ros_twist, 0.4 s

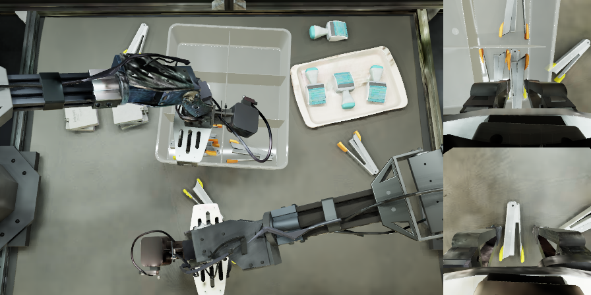R -98 24 12, 1 0 -100, 100 8 1, 45. L 102 65 48, -15 -2 -99, -99 6 15, 19. Camera -120 -1 850, 26 2 -97, 1 -100 -1

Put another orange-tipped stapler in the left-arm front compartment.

right_twist: {linear: {x: 0.001, y: 0.000, z: 0.000}, angular: {x: 0.00, y: 0.00, z: 0.00}}
right_gripper: {position: 0.046}
left_twist: {linear: {x: -0.001, y: 0.001, z: -0.001}, angular: {x: -0.01, y: 0.00, z: 0.00}}
left_gripper: {position: 0.034}
